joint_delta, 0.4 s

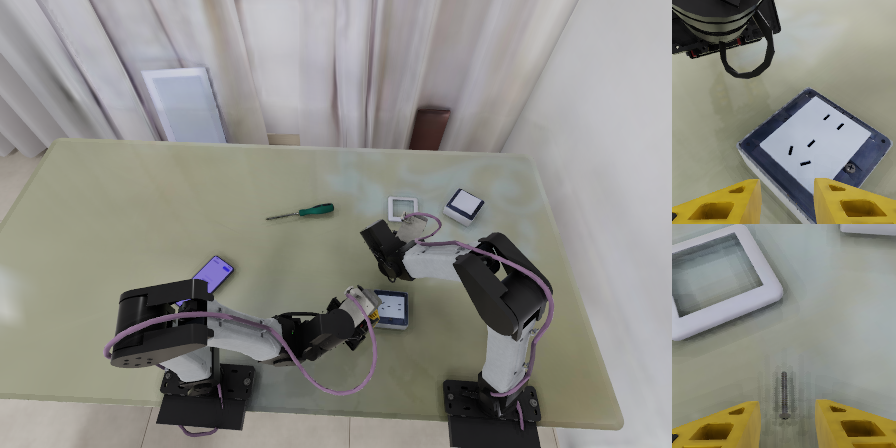R joints 41 111 56 -7 46 54, 375 -142 38, 71 -34 -61, -42 -91 1, 25. L joints -76 89 27 31 -26 -14, 162 -37 89, 61 -64 -45, -73 -69 0, 23. Camera -128 18 895, 54 4 -84, 7 -100 0

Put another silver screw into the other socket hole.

R489531495546487474499 L500500500499501500501
